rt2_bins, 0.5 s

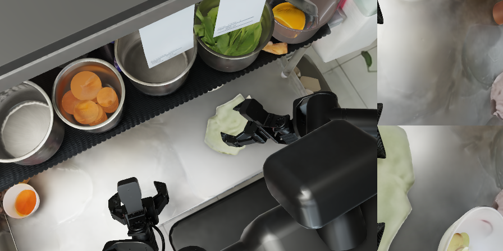R 336 -53 17, 54 40 -74, 58 -81 -2, 82. L 269 270 109, 60 -11 -79, -18 -98 0, 94. Camera 105 194 1273, 21 -11 -97, -45 -89 0

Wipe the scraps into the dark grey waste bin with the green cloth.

0 108 78 129 128 128 139 40 128 128 128 128 128 128 2
